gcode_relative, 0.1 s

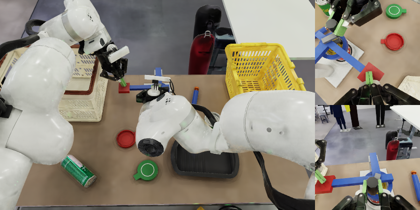R 546 -18 163, 90 -6 -43, -6 -100 0, 23. L 588 111 150, -40 -42 -82, -72 69 0, 0. Camera -10 -4 864, 57 -2 -82, -2 -100 2

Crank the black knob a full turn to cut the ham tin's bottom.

T1 G91 G1 X9.0 Y6.1 Z0.0 A0.0 B0.0 C0.0 S0.0
T2 G91 G1 X0.0 Y0.0 Z0.0 A0.0 B0.0 C0.0 S0.3
